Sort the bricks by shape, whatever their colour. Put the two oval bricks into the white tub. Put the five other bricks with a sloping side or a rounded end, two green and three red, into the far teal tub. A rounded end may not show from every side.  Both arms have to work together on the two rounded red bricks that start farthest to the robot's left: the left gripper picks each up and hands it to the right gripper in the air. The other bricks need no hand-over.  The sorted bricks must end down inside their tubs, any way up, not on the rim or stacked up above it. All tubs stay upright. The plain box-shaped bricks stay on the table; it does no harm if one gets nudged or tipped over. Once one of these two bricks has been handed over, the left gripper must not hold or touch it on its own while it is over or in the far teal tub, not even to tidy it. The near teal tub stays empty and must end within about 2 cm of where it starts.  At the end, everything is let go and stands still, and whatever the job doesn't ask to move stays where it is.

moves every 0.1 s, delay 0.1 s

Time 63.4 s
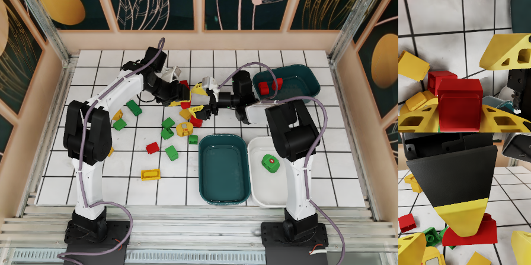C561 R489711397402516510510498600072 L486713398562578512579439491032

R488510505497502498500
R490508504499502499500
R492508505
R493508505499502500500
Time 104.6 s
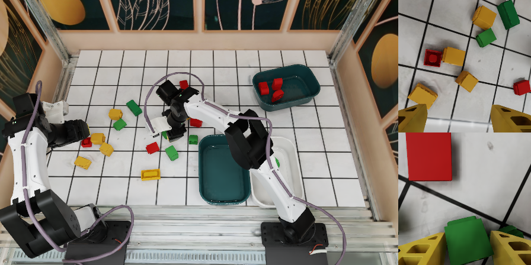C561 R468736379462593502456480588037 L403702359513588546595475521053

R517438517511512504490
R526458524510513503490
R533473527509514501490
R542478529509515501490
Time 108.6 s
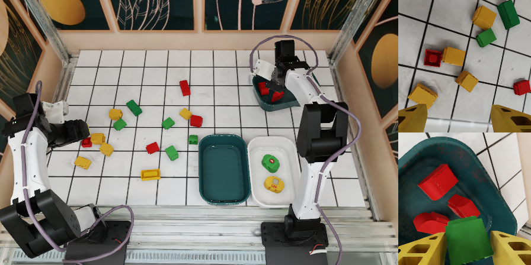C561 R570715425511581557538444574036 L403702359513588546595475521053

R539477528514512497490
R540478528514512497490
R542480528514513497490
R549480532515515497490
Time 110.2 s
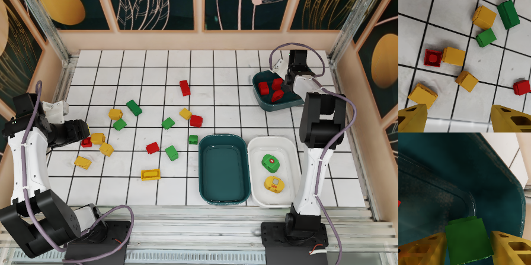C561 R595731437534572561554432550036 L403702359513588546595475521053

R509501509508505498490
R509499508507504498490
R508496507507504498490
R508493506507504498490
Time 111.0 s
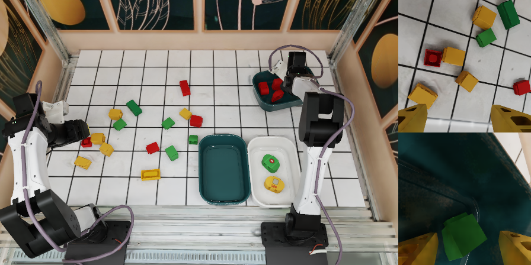C561 R595734438534571561554432549052 L403702359513588546595475521053

R503498501
R503497502503502500500
R503496503503502500500
R503496503503502500500
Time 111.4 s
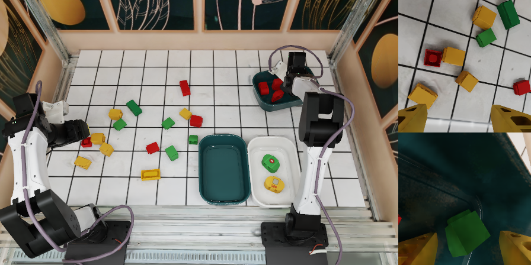C561 R595734437534572560554432550052 L403702359513588546595475521053

R503496503503502500500
R503496503503502500500
R503496503503502500500
R503496503503502500500
R503496503503501500500
R503496503
R502496503
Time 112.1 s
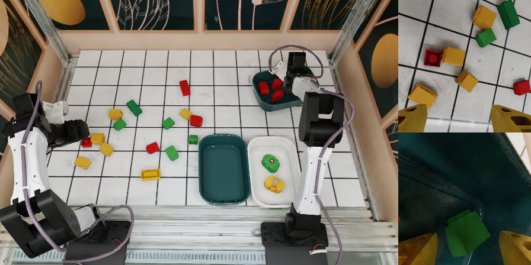C561 R595734437534572560555433549052 L403702359513588546595475521053

R502496503
R501496503
R500474502504500500500
R499452501505500500500
R499432497502496502500
R499412496500493504500
R498415499503493503500
R490419493501491503500
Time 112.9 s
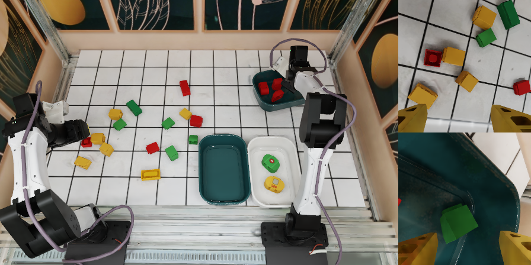C561 R594725437531574559555435552052 L403702359513588546595475521053

R482434482495490503500
R472458473490490504500
R465473466489491504500
R461485462489492504500
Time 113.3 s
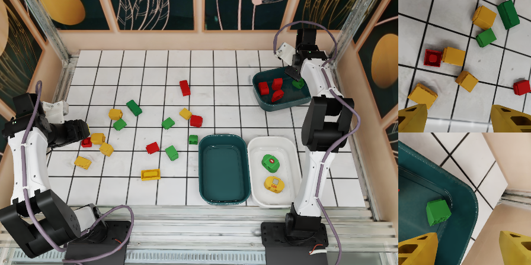C561 R591711435526577558555439557052 L403702359513588546595475521053

R456488463490492505500
R456491462491493505500
R458490462492494505500
R472487471495496504500
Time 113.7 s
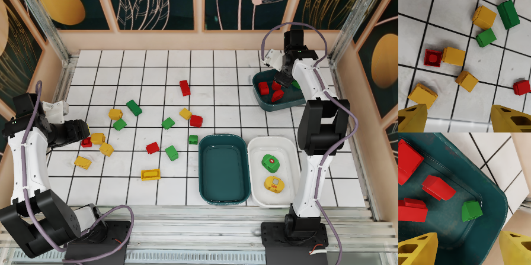C561 R578712427519584550552448568052 L403702359513588546595475521053

R472484472496496504500
R470485471496496504500
R464487465494495505500
R470486472496495504500
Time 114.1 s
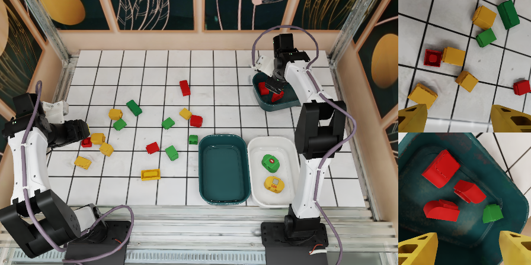C561 R569713420516588545550453573052 L403702359513588546595475521053

R469486471495495505500
R470487469494495505500
R465488464493495505500
R472487470495496504500
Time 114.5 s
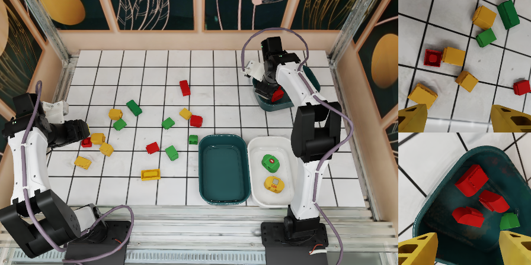C561 R559714415511591541548459578052 L403702359513588546595475521053

R470486469494495504505
R470486468494496504505
R466487464493495505500
R459485463493494505500
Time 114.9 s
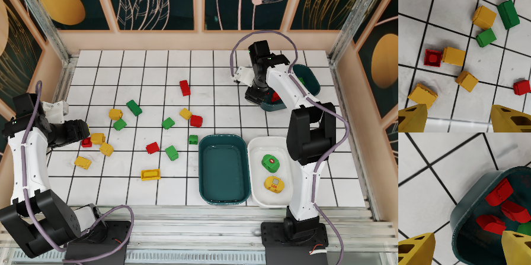C561 R549715409507593536545465582056 L403702359513588546595475521053

R458484463492494506500
R460484464492495506500
R462487466492495505500
R463491468491495505500
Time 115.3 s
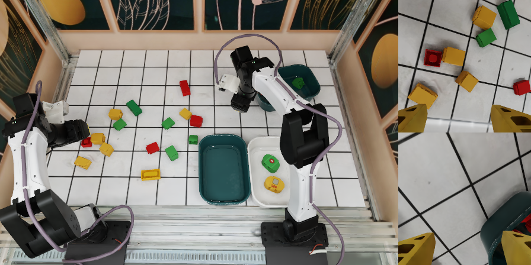C561 R536716401502596529540473588056 L403702359513588546595475521053

R463496468490495504500
R463498467489495504500
R463502465488495503500
R463505464487495503500
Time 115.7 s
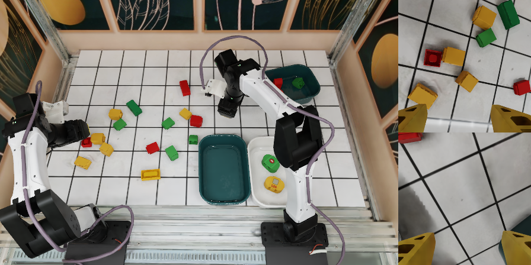C561 R523715394497597523536479591056 L403702359513588546595475521053

R463503463486495503500
R463501463487496503500
R463499463487496503500
R477498470489497502500
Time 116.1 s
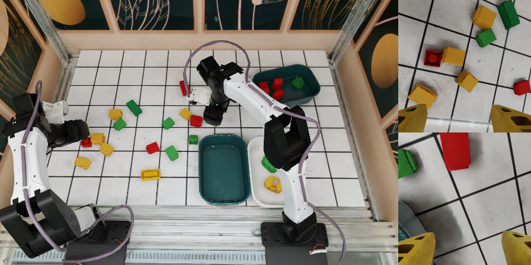C561 R510717386493599515531488594056 L403702359513588546595475521053

R477498470489497502500
R476499469489497501500
R472499469489496501500
R476500471490496501500
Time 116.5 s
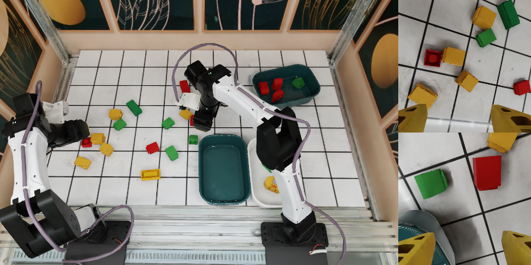C561 R501718381491599509528494596056 L403702359513588546595475521053

R482505475491497501500
R489507481493498500500
R490509485494499500500
R490509487495498500500
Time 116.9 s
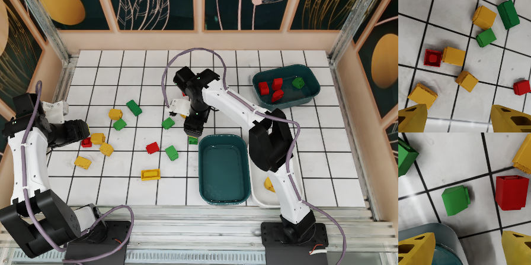C561 R495720376490599504525499597056 L403702359513588546595475521053

R489507488496498501500
R489505490497498502500
R490504492498498502500
R491506492498498501500
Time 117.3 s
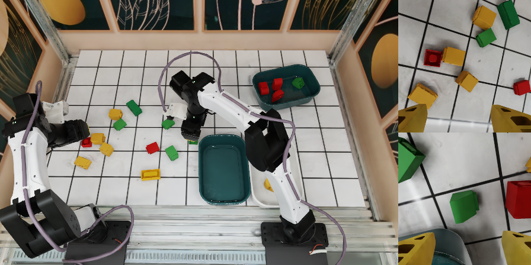C561 R493722374490600502524500597056 L403702359513588546595475521053

R492507492497499501500
R495506492497499501500
R497504493497499501500
R499502494498499500500
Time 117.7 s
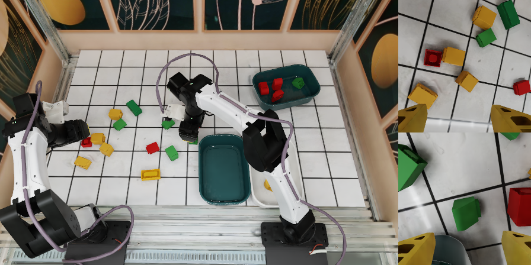C561 R491723374490599503523500597056 L403702359513588546595475521053

R501502494
R501502494
R501502494
R501502494
R501502494
R501502494
R501502494
R501502494
R501502494
R501502495
R500502496
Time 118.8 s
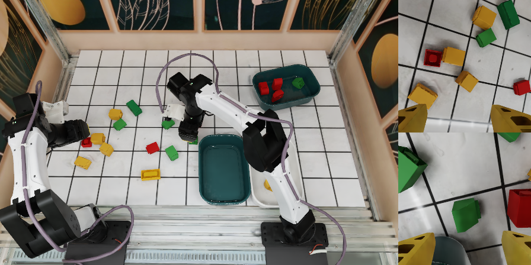C561 R490724374489599502523500597056 L403702359513588546595475521053

R500501497
R500501497
R500501497
R500501497
R500501497
R500500497
R500500498
hold
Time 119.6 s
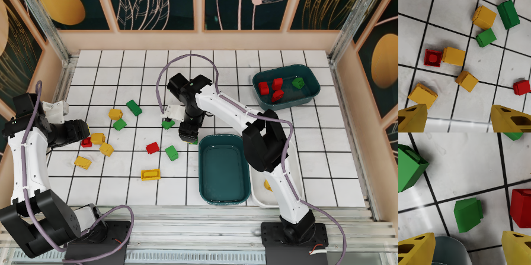C561 R491724373489599502523501597056 L403702359513588546595475521053

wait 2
R497513503502501500509
R494525507504502501509
R493526508505502501505
R492525511505503502500
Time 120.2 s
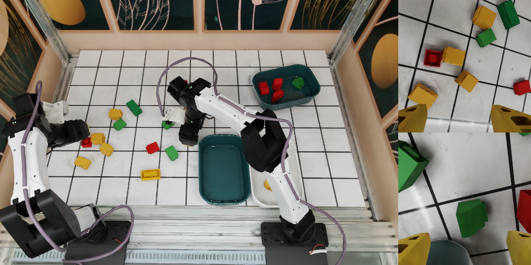C561 R491728372490600500523502597065 L403702359513588546595475521053

R493521512506503502500
R495520511505503501500
R497515509505503500500
R497513509504503500500
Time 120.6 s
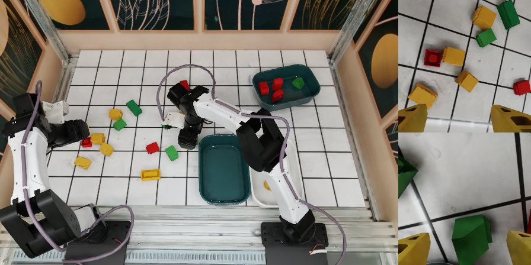C561 R489735373489599502524501597065 L403702359513588546595475521053

R498511508504502500500
R499511508504502500500
R500512507504502499500
R500510507503502499500
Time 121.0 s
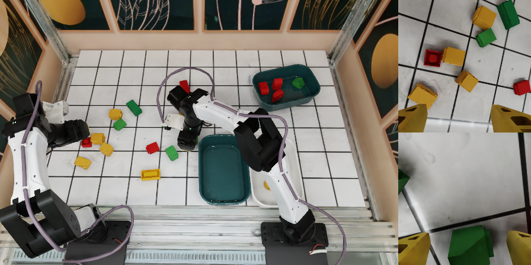C561 R489739373488599503524500597065 L403702359513588546595475521053

R500506507503502499500
R500503507503502499500
R503501505503502498500
R506500503502502497500
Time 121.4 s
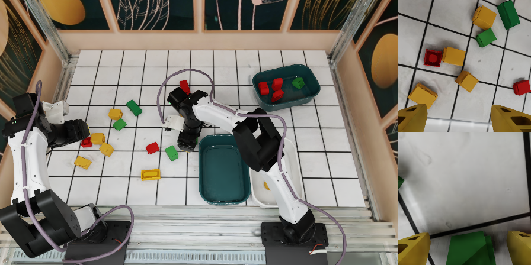C561 R489740373488599503525500597065 L403702359513588546595475521053

R506500502501502497500
R506499502501502497500
R505499503502502497500
R505499504502502498500
R505499504502502498500
R504499504502502498500
R505499504502502498500
R505499504502502498500
R505499504502502497500
R504499504502502498500
R504499504502502498500
R504499504502502498500
R505499504502502498500
R504499504502502498500
R504499504502502498500
R504499504502502498460
R504498503502502498460
R504499503502501498460
R504499504502501498467
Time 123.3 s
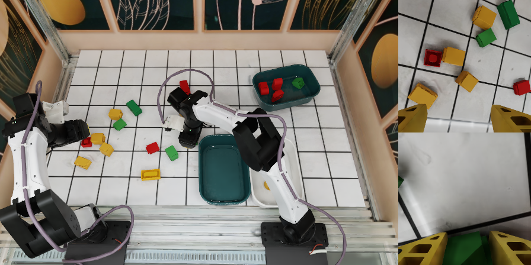C561 R489740373488599503525500597034 L403702359513588546595475521053

R504499504502501498467
R504498504502501498467
R504498504
R504499503
R504499503
R504499504
R504499504
R504498504
R504498503
R504499504
R504499503
R504499504
R504498504
R504498504
R504499503
R501477506504501500490
R499455508505501502490
R500433507506502502490
R500415507507502503490
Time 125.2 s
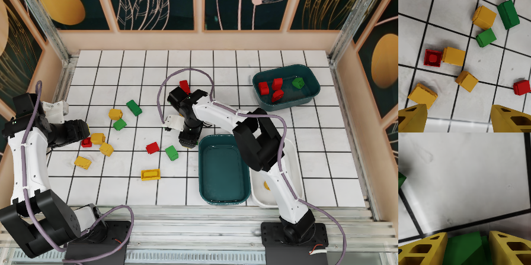C561 R489738373488599502525501597034 L403702359513588546595475521053

R503428504507502502490
R519441505506507500490
R535456508504511497490
R536465511503512496490
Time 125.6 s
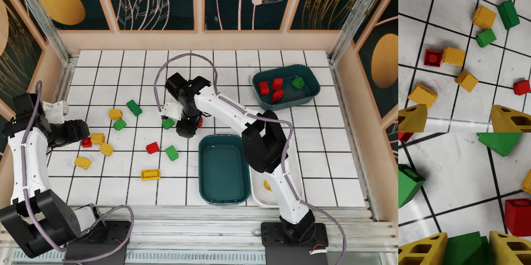C561 R488723375486599506527498596034 L403702359513588546595475521053

R541468520506513498490
R543468528509514500490
R544467532511514502490
R544468534512514502490
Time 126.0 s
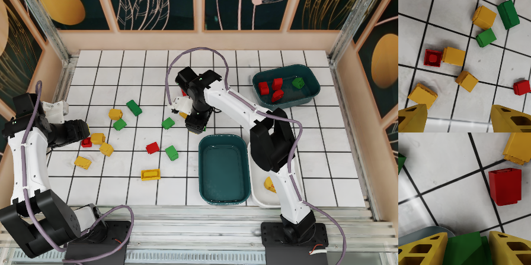C561 R498720378490599507537497593034 L403702359513588546595475521053

R544472533512513501490
R543475533512512501490
R544477532512512500490
R544476533512512500490
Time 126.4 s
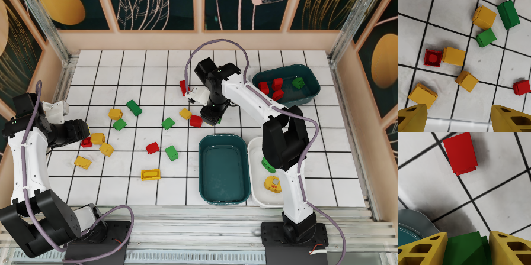C561 R511718385492599512548493587034 L403702359513588546595475521053

R544475533512511500490
R545475533513511500490
R546476532513510499490
R546475531513510499490
